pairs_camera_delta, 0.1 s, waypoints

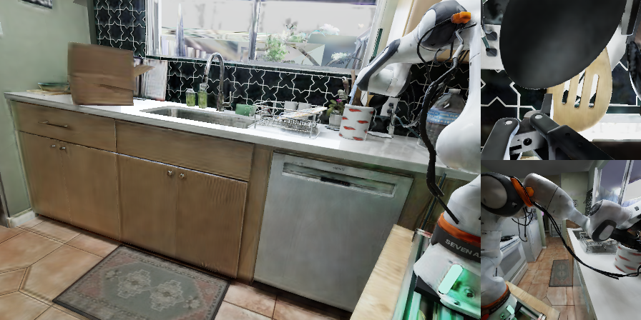R 680 -378 1243, 16 6 98, -98 -13 17, 84. Camera 266, 10 -94 -33

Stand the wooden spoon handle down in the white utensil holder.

position x=-1 y=+0 z=-1 rotation rx=+0.1 ry=-0.1 rz=+0.9 grip=+1
